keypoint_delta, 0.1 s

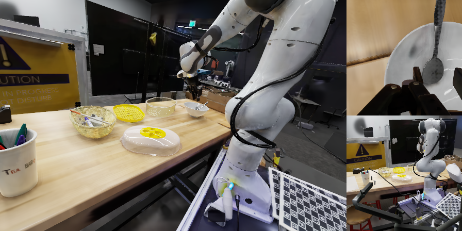R 194 215 929, 39 90 19, 47 -1 -88, 41. Camera 334, 6 36 93, 99 -16 0

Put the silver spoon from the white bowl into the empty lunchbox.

R530488504498497510503499503
